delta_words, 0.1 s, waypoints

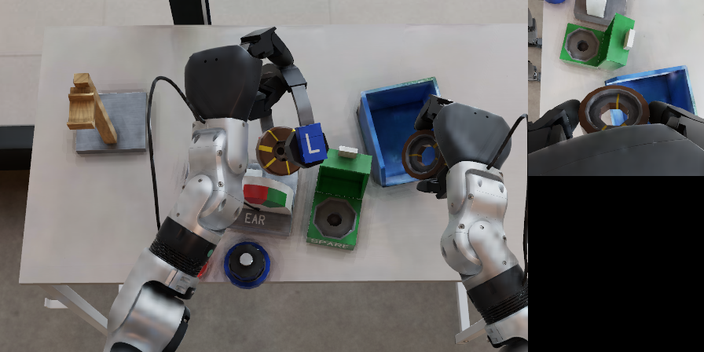R 198 887 348, -42 90 10, -1 -11 99, 62, tips -28 50 130, -30 122 127, -56 47 56. L 22 788 414, 64 62 46, 0 -59 81, 9, tips 9 70 122, 6 83 127, 44 34 51. Camera 1029, 0 94 34, 100 0 0

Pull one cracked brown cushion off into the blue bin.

R left 2 down 47 away 31 tipnear 1 cw 1 tipright 15 close 15i500500500 L right 1 up 1 tipaway 0 close 9t500501500i500501500
